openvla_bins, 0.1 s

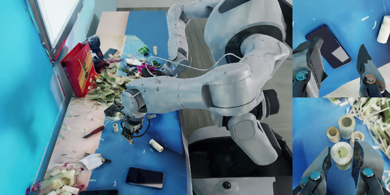R -9 -23 1291, -73 67 17, -40 -61 69, 26. L -57 155 984, -12 66 74, 66 -51 56, 40. Camera 942, -1 -74 -67

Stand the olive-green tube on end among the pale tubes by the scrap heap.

126 128 125 127 126 137 34 128 128 128 128 128 128 87
